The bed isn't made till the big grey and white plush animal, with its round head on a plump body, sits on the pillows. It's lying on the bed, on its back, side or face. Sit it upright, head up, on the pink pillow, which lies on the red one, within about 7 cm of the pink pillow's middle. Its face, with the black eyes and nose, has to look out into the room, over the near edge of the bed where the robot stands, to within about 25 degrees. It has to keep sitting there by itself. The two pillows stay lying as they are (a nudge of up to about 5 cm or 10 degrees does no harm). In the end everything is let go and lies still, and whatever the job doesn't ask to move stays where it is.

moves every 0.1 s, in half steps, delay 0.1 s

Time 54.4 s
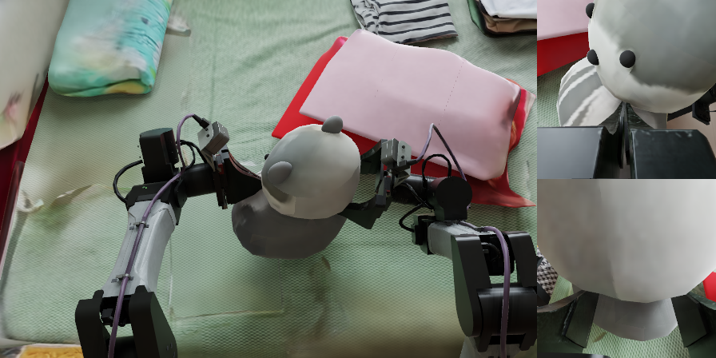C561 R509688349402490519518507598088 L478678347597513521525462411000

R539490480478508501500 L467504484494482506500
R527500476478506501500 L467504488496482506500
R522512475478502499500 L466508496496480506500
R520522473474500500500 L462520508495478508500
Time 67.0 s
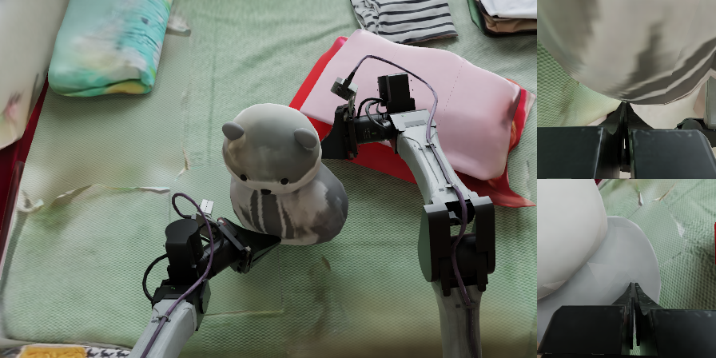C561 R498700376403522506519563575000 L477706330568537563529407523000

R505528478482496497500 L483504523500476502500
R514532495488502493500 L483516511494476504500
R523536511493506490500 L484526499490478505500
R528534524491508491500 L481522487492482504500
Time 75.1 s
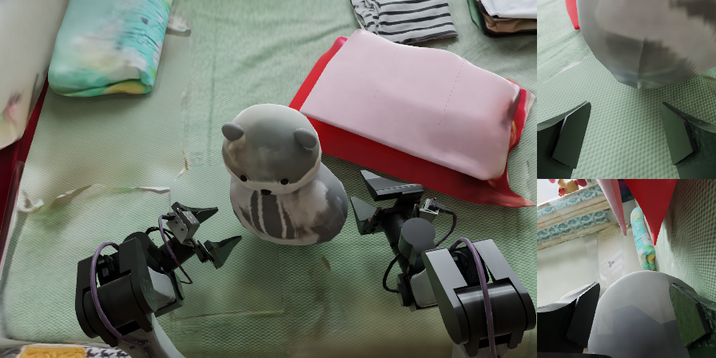C561 R523713358474512596474595481087 L449719346578505563563500422086

R509538477493508508500 L512516505508510505500
R509540477491508509500 L512518503508510505500
R509540477490508507500 L512516503508510505500
R509538479492508506500 L512516503508510505500
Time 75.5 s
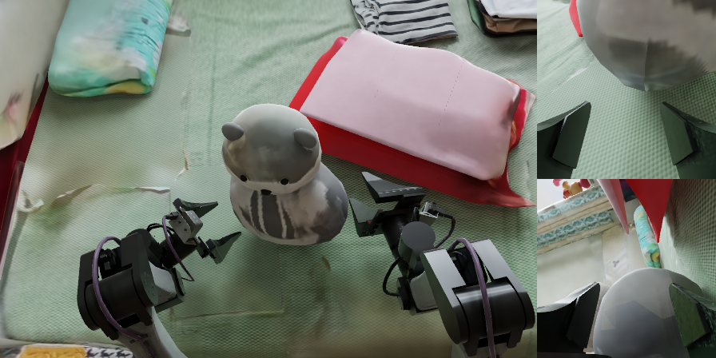C561 R523713357474512596470593480087 L449719349579503562561510421086

R507536482494506504500 L514514497504508502500
R507534484494506502500 L513516491498508500500
R507536486494506500500 L513516487496506498500
R507536486494506500500 L513514485494506498500
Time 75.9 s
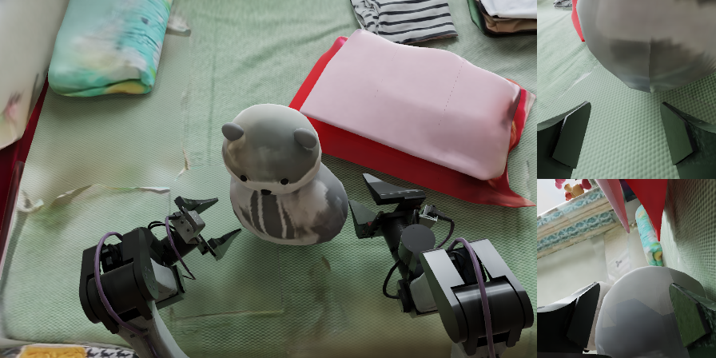C561 R523713356474511596467592480087 L449719351579502561560516421086

R507536486494506498500 L513514485492506497500
R507538486494506498500 L511516485492506497500
R507532490494506498500 L511516485492506497500
R506514496 L507516488492504497500
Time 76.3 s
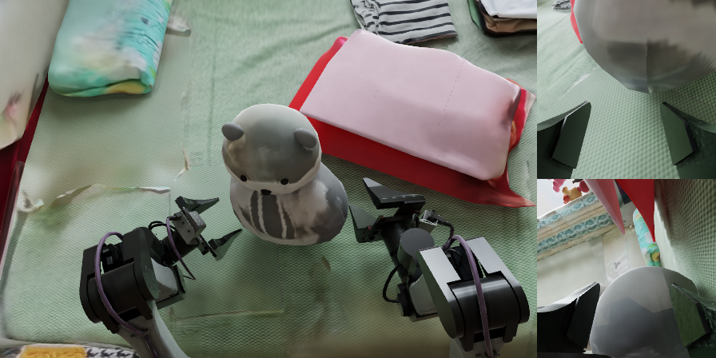C561 R523717354475514596467592478087 L450719350580502560559517421086

R504500500 L505512490492502497500
L504510494494500496500
L504508494494500498500
R500504498 L504506494494500498500
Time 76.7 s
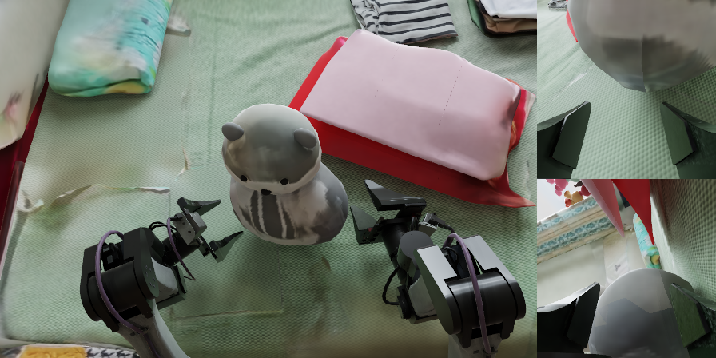C561 R524717354477513596466592479087 L451720350581503558558515420086

R500504498 L502504496
R498504500
L498496500
L498494500
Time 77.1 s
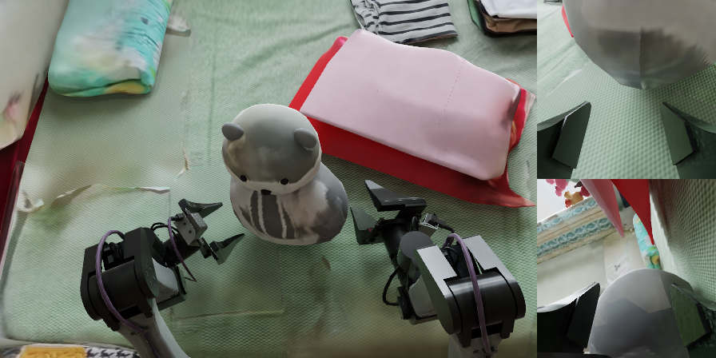C561 R524717354477513596466592479087 L451722349581503558558512419086

L498494502
L498492502
L498492502
L498492502
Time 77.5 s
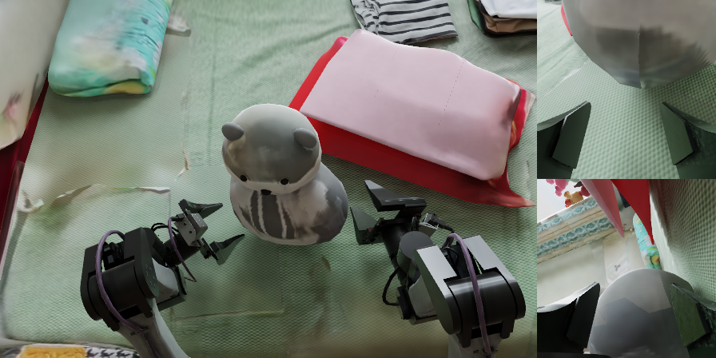C561 R524717354477513596466592479087 L451722349581504558558512419086

L498492502
L498492502
L500496502
hold
hold
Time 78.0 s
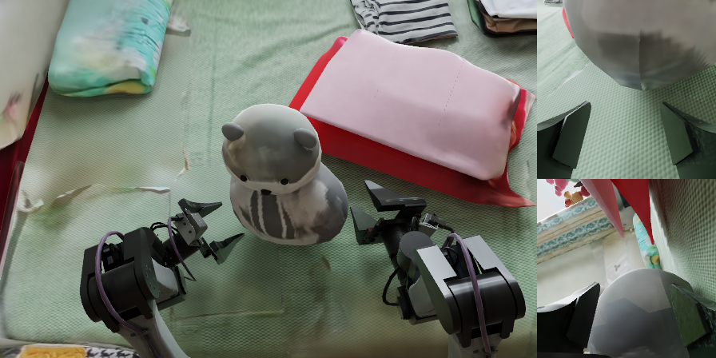C561 R524717354477514596466592479087 L451721349581503558557513419086

hold
R478504497500490500500 L514498503502510498500
R456504495500480500500 L528496504502522498500
R448502495500480500500 L538496506502522498500
R448494497502486500500 L541500508502516498500
R458492499502492500500 L534508504496508496500
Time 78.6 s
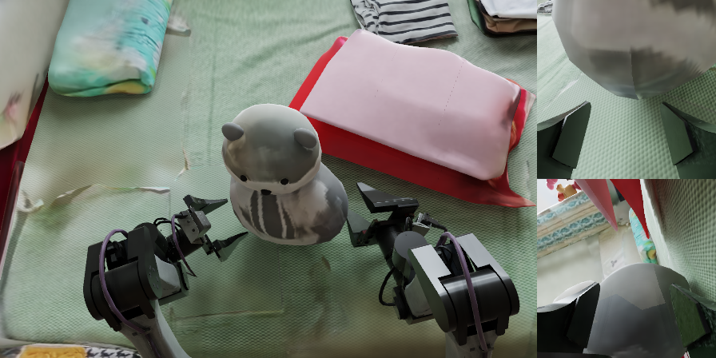C561 R519718353472514595468592476087 L455719349585502552551516416086

R470496500 L526510504496504496500
R465506492498488498500 L522508501498506496500
R451512485496480496500 L522504497500508498500
R451512483496478496500 L520506495498508498500
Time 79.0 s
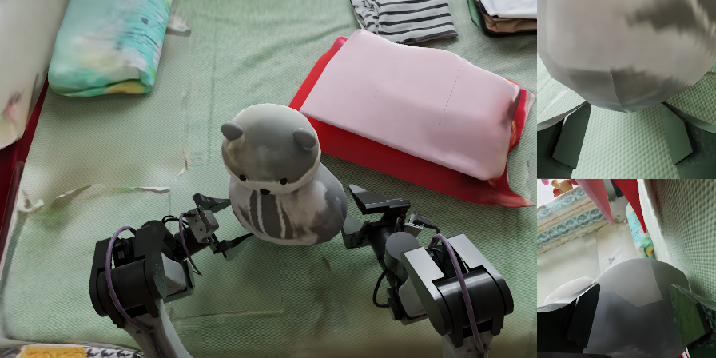C561 R516719353471516594469592475087 L459719349587502548548516413086

R441510478498472496500 L526502492500512498500
R432506472498466496500 L529500490502516498500
R426504469500462496500 L533498488502518498500
R426502467498462498500 L533498488502518498500
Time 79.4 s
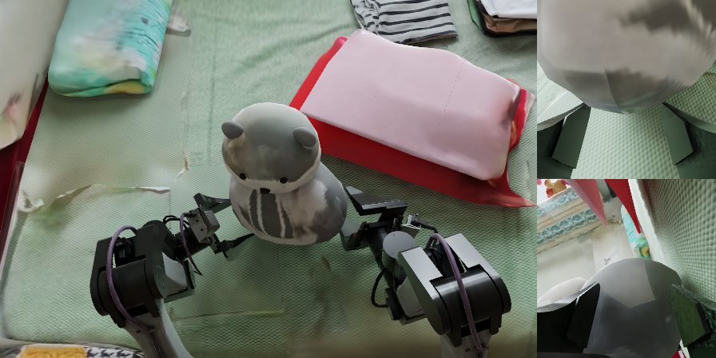C561 R515721352470519594471592472087 L460719349588502548547516413087

R428492468502462502500 L531498488504518500500
R428484470504464504500 L531498488504518500500
R430476470506464506500 L531498488504518500500
R430472472508464507500 L531498488504518500500
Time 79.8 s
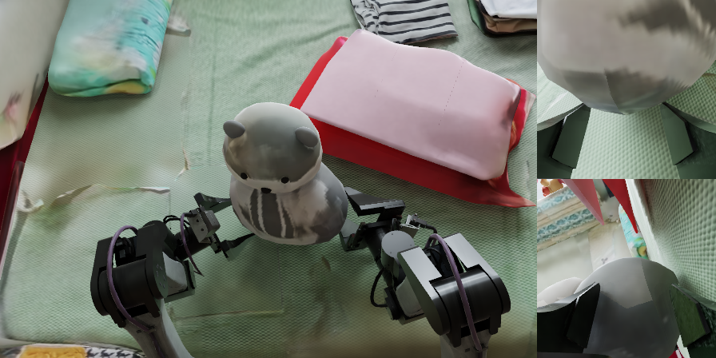C561 R514722352470519593472592472087 L460718349588501547547516413087

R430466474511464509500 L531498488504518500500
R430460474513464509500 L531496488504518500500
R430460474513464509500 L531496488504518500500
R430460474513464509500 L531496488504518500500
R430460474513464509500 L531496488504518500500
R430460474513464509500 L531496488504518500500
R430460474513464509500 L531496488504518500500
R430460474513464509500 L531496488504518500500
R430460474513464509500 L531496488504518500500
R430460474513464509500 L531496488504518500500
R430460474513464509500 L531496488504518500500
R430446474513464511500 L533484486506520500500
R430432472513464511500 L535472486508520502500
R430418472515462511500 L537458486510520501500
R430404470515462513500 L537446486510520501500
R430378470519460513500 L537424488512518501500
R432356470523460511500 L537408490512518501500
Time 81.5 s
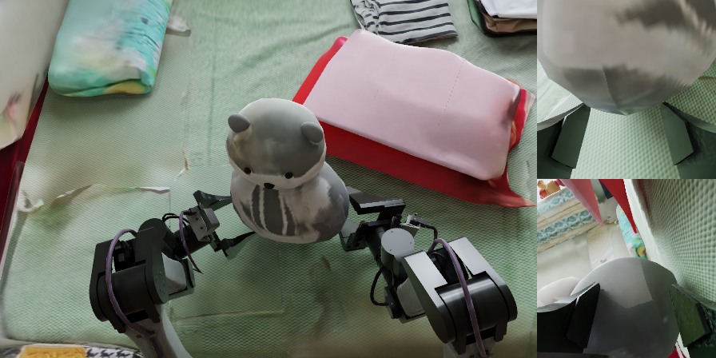C561 R514721352470522593472591469087 L461716349588501547546517413087

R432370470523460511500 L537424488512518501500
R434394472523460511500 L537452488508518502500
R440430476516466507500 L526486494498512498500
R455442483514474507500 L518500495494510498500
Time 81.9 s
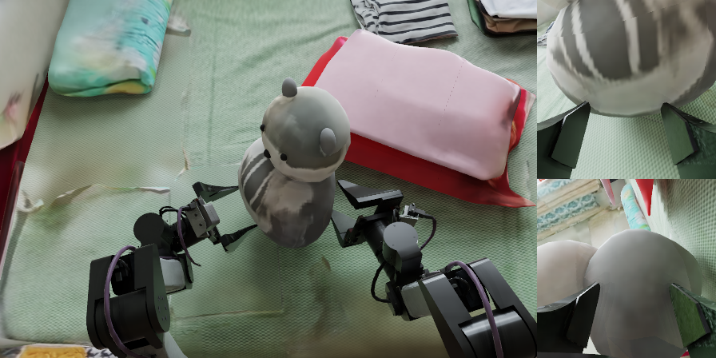C561 R510710350461518590473591470087 L464704347590499543542525413088

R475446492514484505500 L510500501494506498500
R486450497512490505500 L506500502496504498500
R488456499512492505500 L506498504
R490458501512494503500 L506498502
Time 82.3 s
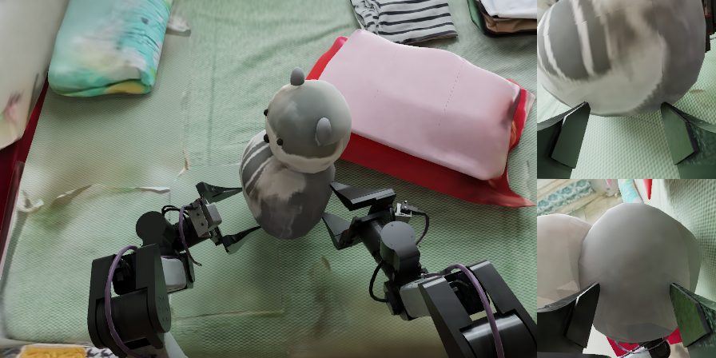C561 R506708349455517588474591468087 L465704347591499541540523411088

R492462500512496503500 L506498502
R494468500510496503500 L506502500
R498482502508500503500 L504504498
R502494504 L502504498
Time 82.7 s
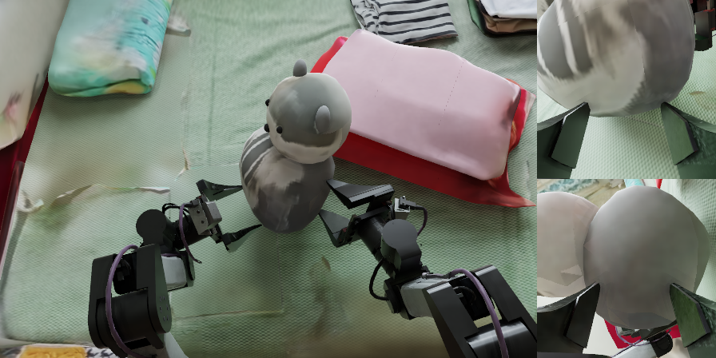C561 R505704348451513586474592471087 L466704347592499540539523411088

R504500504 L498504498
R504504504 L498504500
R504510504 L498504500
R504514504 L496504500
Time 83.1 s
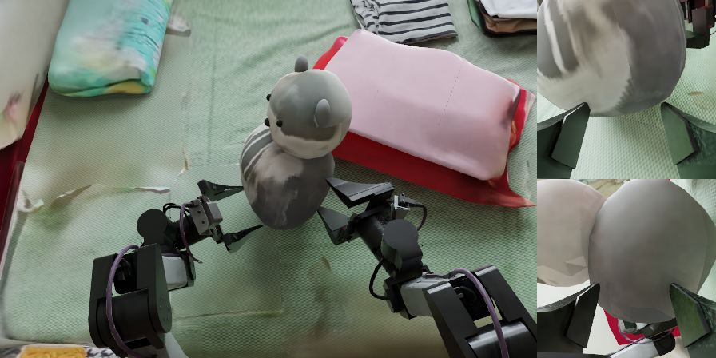C561 R505702349451509587473593474087 L466704347592499539538523411088

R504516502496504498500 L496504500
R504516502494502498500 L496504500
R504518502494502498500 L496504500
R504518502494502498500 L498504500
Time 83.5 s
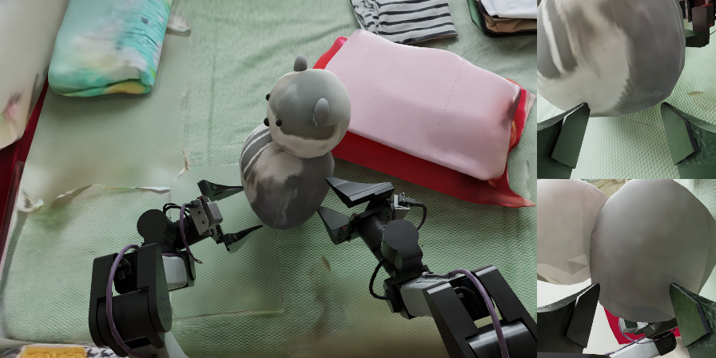C561 R505701349451509587472593475087 L466704347592499539538523411088

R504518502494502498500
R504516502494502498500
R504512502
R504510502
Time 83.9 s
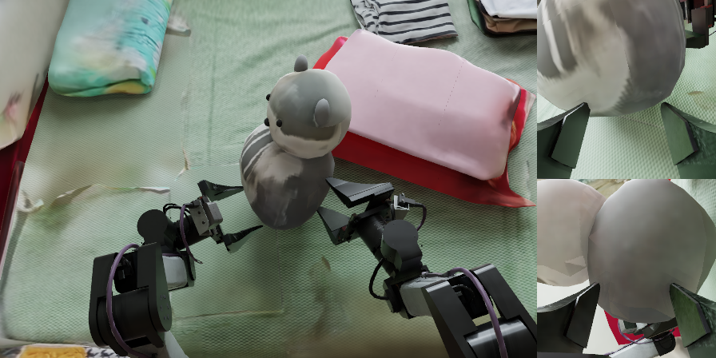C561 R505702349451509587472593474087 L466704347592499539538523411088

R504510500
R508510494503500488460 L490500499492496497460
R513510487513496479460 L482500495486492495460
R519506483520494471460 L476500493478490493460
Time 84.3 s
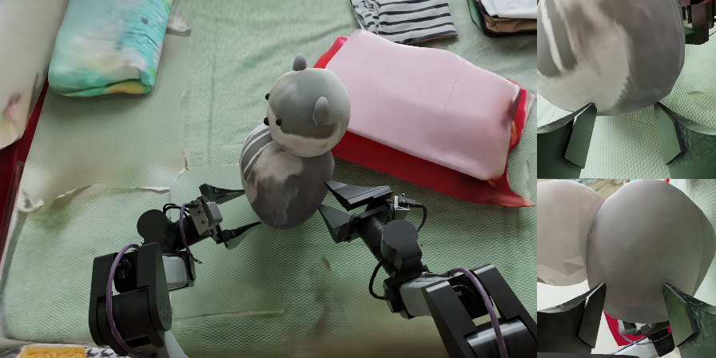C561 R505703349451510587474593474060 L466704347592499539539522410060

R521506477526492466460 L469500490471488492460
R525500478532492464460 L467494488469488490460
R523494481536490462480 L467488488469486490479
R521492485538488462500 L467488490467486488500
